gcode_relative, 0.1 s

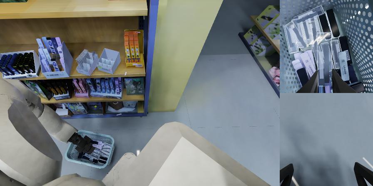R 473 -328 52, 77 -6 -63, 3 -99 13, 89. L 22 468 130, 6 -38 -92, -99 -15 0, 20. Base. Head 40 58. Camera 106 86 1156, 41 35 -84, 65 -76 0

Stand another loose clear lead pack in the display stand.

T1 G91 G1 X0.0 Y0.0 Z0.0 A0.0 B0.0 C0.0 S88.9
T2 G91 G1 X-1.1 Y-5.9 Z4.7 A0.5 B0.1 C-0.9 S8.4
